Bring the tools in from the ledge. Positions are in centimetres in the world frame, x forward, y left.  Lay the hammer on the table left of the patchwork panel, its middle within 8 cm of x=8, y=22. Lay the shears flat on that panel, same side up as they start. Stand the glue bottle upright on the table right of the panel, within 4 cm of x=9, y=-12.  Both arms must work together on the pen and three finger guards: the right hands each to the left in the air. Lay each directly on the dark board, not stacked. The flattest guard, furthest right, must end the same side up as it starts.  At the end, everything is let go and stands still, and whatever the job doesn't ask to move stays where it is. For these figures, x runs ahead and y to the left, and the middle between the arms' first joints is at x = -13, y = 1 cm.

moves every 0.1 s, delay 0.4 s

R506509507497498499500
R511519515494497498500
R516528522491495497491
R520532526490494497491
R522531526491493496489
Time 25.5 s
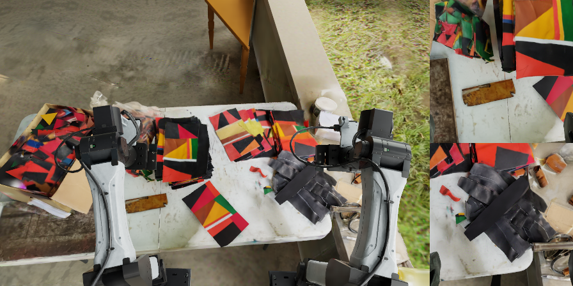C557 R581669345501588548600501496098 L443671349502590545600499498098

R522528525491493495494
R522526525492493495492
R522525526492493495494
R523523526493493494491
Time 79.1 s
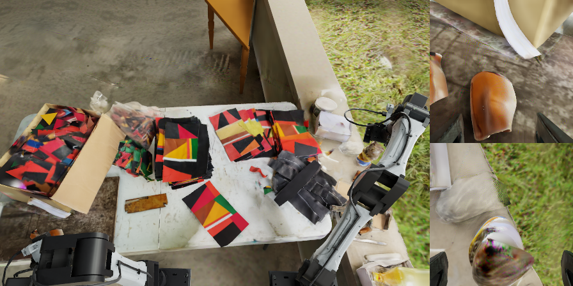C557 R647709385518594528593493463086 L370733309466547581591493542054

R503532499496501502500 L493479500502502508500
R502532498496501503500 L492480500502502508500
R502528499497501502500 L492480500502502508500
R503523500 L491479500502502509500
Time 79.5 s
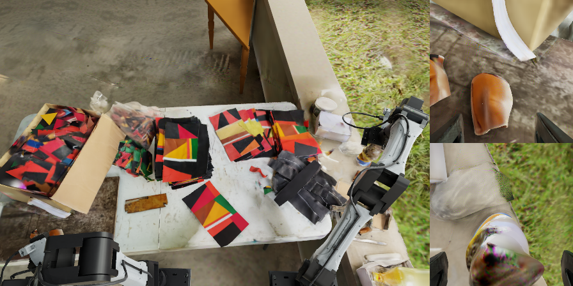C557 R646713385516595525593494464086 L371730308467548581591492542054

R503520499 L492481501502502508500
R503516499 L496486502502502506500
R502515498 L499492502502501503500
R501516498 L500496501
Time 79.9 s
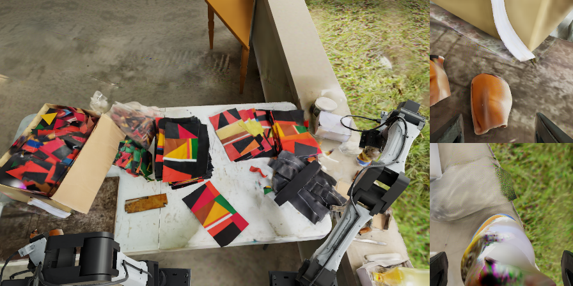C557 R646719385514596523593495464086 L370729308466548581591494541054

R501516497
R501514497
R501510498
R502507499
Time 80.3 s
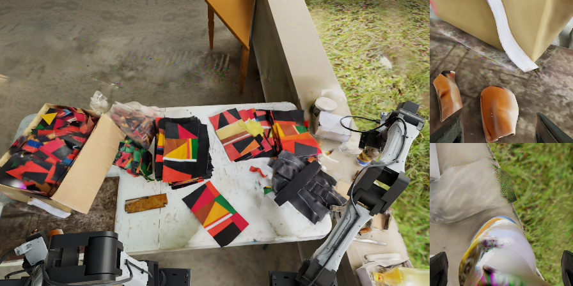C557 R646719385515596524593495464086 L369725308465546582592498540054

R501506499
R501506499
R500506499
R500505499
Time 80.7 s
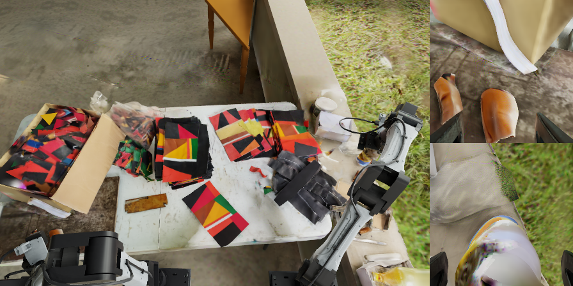C557 R646721385514596523593495464086 L369725308465545582592499540054

R500503500 L501502500
hold
hold
L501502500
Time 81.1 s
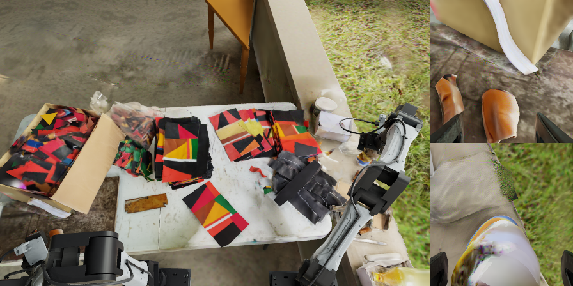C557 R646722384514596522593495464086 L369725308465545582592499540054

R500498500 L501502500
R500498500 L501502500
R500498500 L501502500
R500498500 L501502500
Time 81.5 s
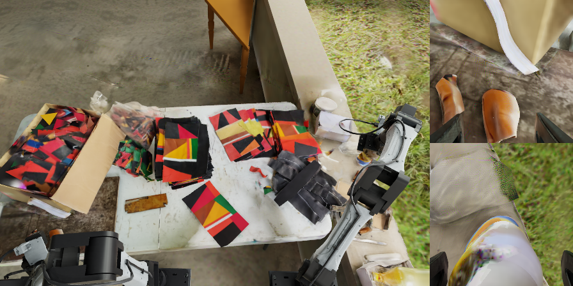C557 R646723384513597522593495464086 L369725308465545582592499540054

R500498500 L501502500
R500498500
R500498500
R500498500
R500498500
R500498500501500500494
R500498500501500500494
R500498500501500500488
R500498500501500500488
R500498500500500500488
R500498500500499500488
R500498500500499499488
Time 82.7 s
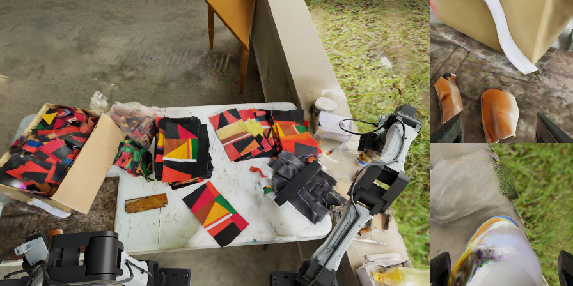C557 R646723384513597522593495463080 L369725308465545582592498540054

R500498500500499499488
R500498500500500500488
R499498500500499500494
R499498500500499500494
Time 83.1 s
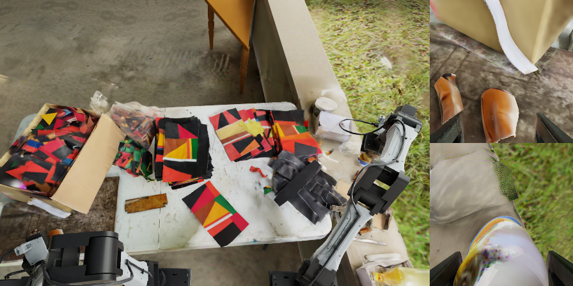C557 R646723384513597522593496463062 L369725308465545582592498540054

R500498500500500500494
R500498500500500500504
hold
hold
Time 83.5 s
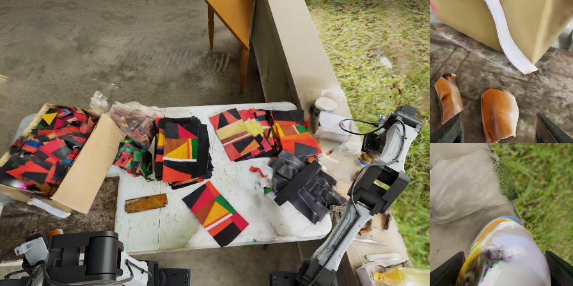C557 R646723384513597522593496463060 L369725308465545582592498540054

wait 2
R501498502
R502498503
R502499503
R502501503
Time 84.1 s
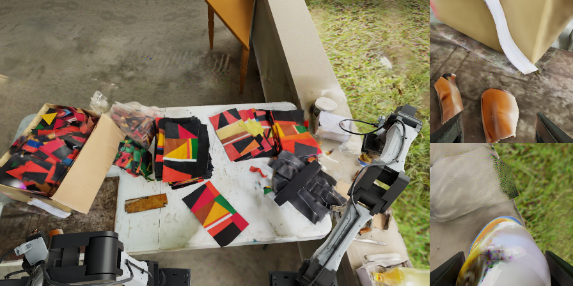C557 R646723384513597521593496463060 L369725308465545582592498540054

R501501502
R501501502
R501501502
R501502502
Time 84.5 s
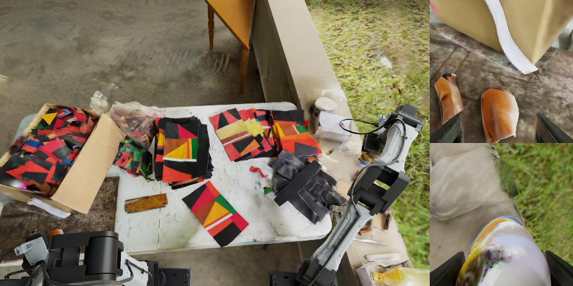C557 R646722384513597521593496463060 L369725308465545582592498540054

R500502501
R500502500
R499502500
R499503499
R499502499
R499502499
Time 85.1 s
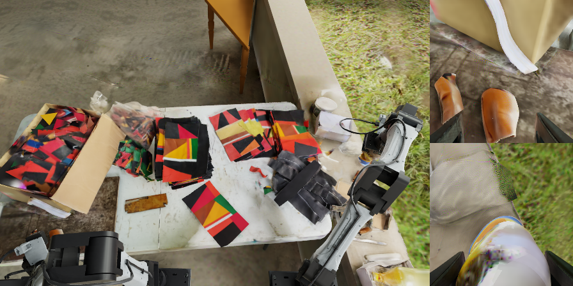C557 R647722384513597522593495463060 L369725308465545582592498540054

R499502499
R499502499
R499502499
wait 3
R500487500502500498500
R500473500503500497500
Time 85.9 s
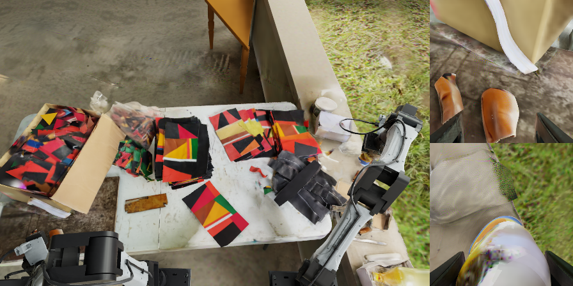C557 R646722384513597522593496463060 L369725308465545582592498540054

R494461498505500496500
R489448496506500495500
R478448490507499495500
R469449484506499496500
R460457483506499496500
R460463489507499496500
R460471491507499496500
R462474491506500497500
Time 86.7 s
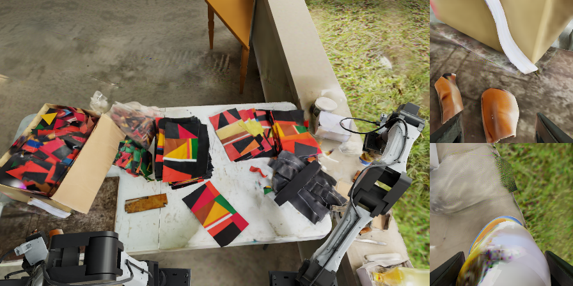C557 R644717381513597522593495463060 L369725308465545582592498540054

R464474490506500497500
R464474489506501497500
R463474487506501497500
R462475486506501497500
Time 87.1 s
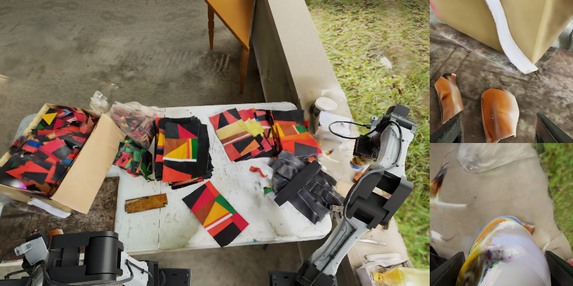C557 R630712373512597522594496466060 L369725308465545582592498540054

R462476486506501497500
R462478486505501497500
R462480486505501498500
R462481485505501498500
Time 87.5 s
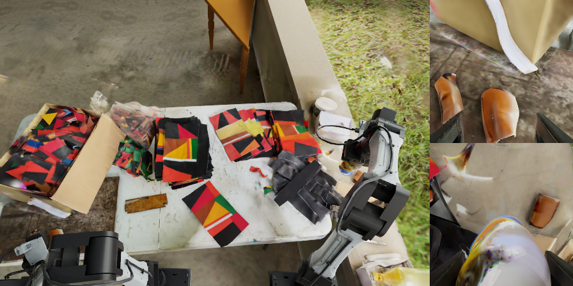C557 R617710368511597522594496467060 L369725308465545582592498540054

R462483483504501499500
R462485482504501499500
R462487482503502499500
R461489480502502499500
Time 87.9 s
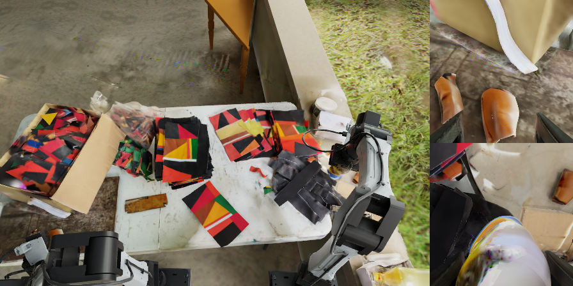C557 R604707362511597523595496469060 L369725308465545582592498540054

R461490479502502499500
R461490478502502500500
R462491477502503500500
R463492477502503500500
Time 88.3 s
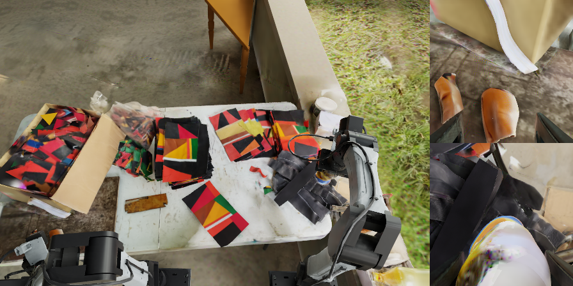C557 R592705357511596524596497471060 L369725308465545582592498540054

R464495477501504500500
R464498476501504500500
R466502477501504500500
R467506477501504500500
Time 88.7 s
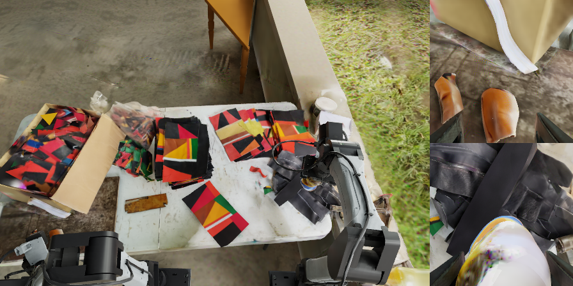C557 R578704351509596525596498473060 L369725308465545582592498540054

R469509479501504499500
R469511480502505499500
R470511482503505499500
R470511485504505500500
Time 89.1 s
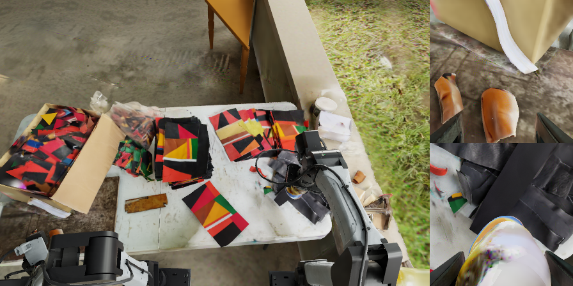C557 R563706343508597524597499475060 L369725308465545582592498540054

R474513489505505500500
R478514492505506500500
R486511495505506500500
R494510500505505500500
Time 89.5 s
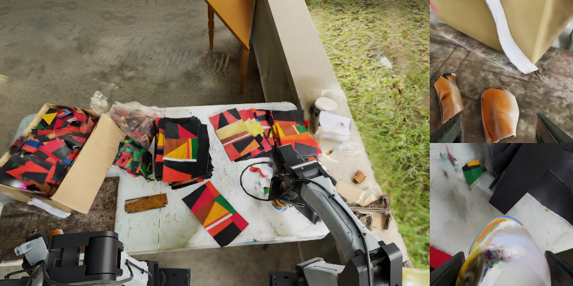C557 R553712336508597521597497476060 L369725308465545582592498540055

R499510503505505499500
R502511504505503499500
R501509504504502499500
R501507504504501499500
